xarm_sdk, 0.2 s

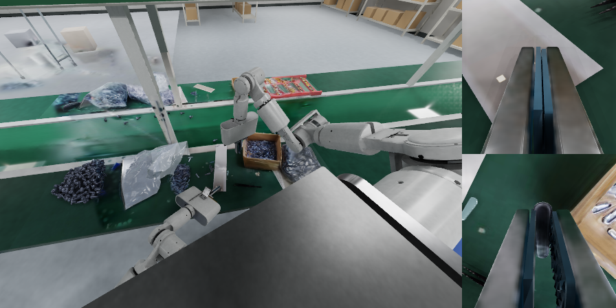R 463 -296 117, 0 0 -100, 4 -100 0, 6. L 377 -139 15, 38 -80 -47, -91 -42 -1, 0. Base. Head -28 52. Camera 54 -29 689, 55 -31 -78, -49 -87 0
right.set_servo_cartesian([462.6, -296.2, 116.8, -179.9, -0.3, 2.3])
right.set_gripper_position(57)
left.set_servo_cartesian([377.2, -138.8, 14.7, -178.9, -62.2, -66.1])
left.set_gripper_position(0)
base.move(0.0, 0.0, 0.0)
head.move(-28.5, 51.6)

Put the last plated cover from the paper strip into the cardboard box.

right.set_servo_cartesian([456.2, -349.2, 119.3, -179.8, -0.4, 2.4])
right.set_gripper_position(15)
left.set_servo_cartesian([377.2, -139.0, 14.6, -178.8, -62.2, -66.2])
base.move(0.0, 0.0, 0.1)
